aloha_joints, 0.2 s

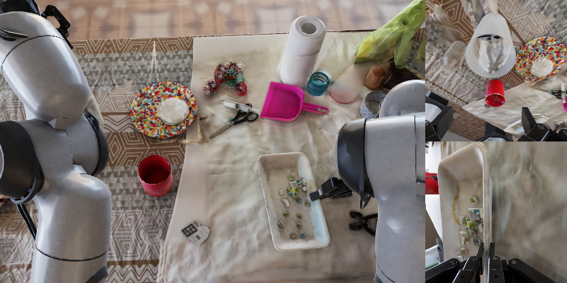R joints 26 33 -44 -140 70 100 -83, 360 -256 20, -9 80 -59, 5 -59 -80, 8. L joints 163 -53 -111 -53 -58 56 -19, 614 381 323, -32 -35 -88, 73 -68 1, 88. Camera -16 44 1112, 45 -2 -89, -5 -100 0
[2.846, -0.932, -1.942, -0.932, -1.006, 0.975, -0.324, 1.00, 0.445, 0.576, -0.775, -2.441, 1.219, 1.744, -1.449, 0.09]

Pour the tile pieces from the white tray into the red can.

[2.845, -0.932, -1.942, -0.932, -1.006, 0.975, -0.324, 1.00, 0.436, 0.566, -0.772, -2.443, 1.220, 1.743, -1.454, 0.00]
